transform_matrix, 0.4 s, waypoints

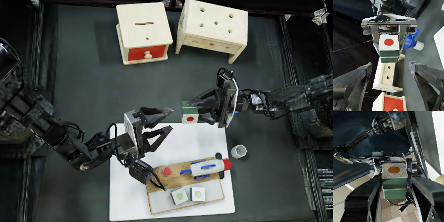R -13 4 177, -3 99 -10, -39 -11 -92, 36. L -44 65 182, 36 -93 -3, -39 -12 -91, 56. Camera -252 200 863, 32 -18 -93, -6 -98 17
right matrix: 0.921 -0.389 -0.031 -0.013 -0.011 -0.105 0.994 0.004 -0.390 -0.915 -0.101 0.177; gripper: 0.036
left matrix: -0.848 -0.386 0.363 -0.044 -0.344 -0.120 -0.931 0.065 0.403 -0.914 -0.031 0.182; gripper: 0.056

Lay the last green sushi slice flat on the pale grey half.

right matrix: 0.920 -0.391 -0.029 -0.013 -0.013 -0.104 0.995 0.004 -0.392 -0.914 -0.100 0.177; gripper: 0.025
left matrix: -0.851 -0.390 0.351 -0.051 -0.328 -0.126 -0.936 0.061 0.409 -0.912 -0.021 0.184
